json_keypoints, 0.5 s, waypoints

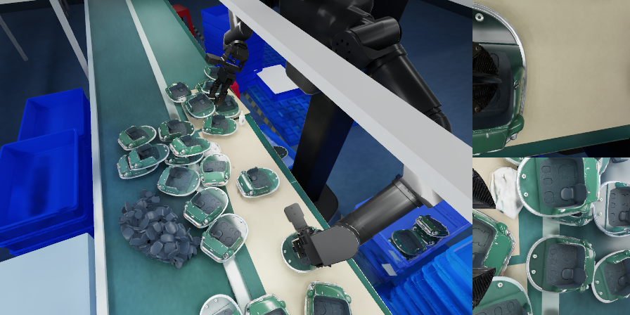R 244 -312 220, 51 0 -86, 0 -100 0, 63. L 179 419 65, -27 -36 -89, -96 6 27, 5. Camera 544 676 952, -26 -61 -75, -92 39 0
{"right": {"points": [182.9, -311.9, 323.4, 243.7, -270.4, 219.9, 243.5, -353.7, 219.9]}, "left": {"points": [211.9, 462.1, 171.8, 166.8, 419.6, 68.2, 191.1, 417.9, 61.4]}}

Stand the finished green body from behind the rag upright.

{"right": {"points": [183.0, -312.0, 323.3, 243.8, -270.3, 219.8, 243.7, -353.8, 219.8]}, "left": {"points": [212.0, 462.8, 171.5, 161.7, 420.5, 69.5, 196.2, 418.2, 59.8]}}
